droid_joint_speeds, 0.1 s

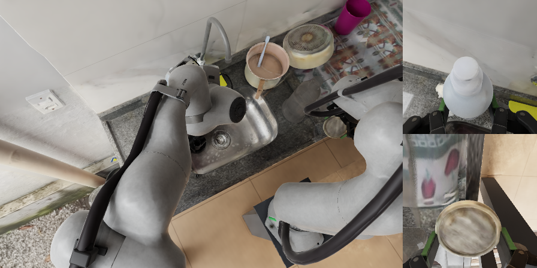R joints -40 1 -20 -154 8 145 20, 193 -618 65, -3 18 -98, -100 -9 1, 86. L joints -56 27 8 -105 64 133 -110, 566 -137 203, 72 24 -65, 31 -95 0, 56. Camera 124 -13 1104, 25 -13 -96, -45 -89 0

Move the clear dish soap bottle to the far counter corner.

[0.00, -0.02, 0.00, -0.02, -0.01, 0.00, 0.01, 0.49, 0.00, 0.01, 0.00, 0.01, 0.00, 0.00, 0.00, 0.81]
